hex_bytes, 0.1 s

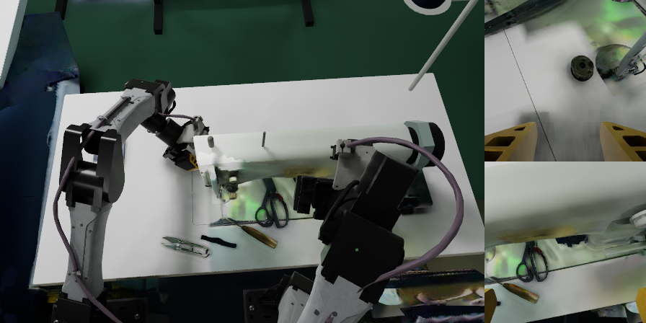R 164 599 214, 6 80 60, 99 0 -11, 93. L -100 854 391, 71 61 -35, -36 -10 -93, 42. Camera 885, 0 91 41, 100 0 0

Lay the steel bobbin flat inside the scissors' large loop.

80080080080080080000B80680F84B7C182084F904
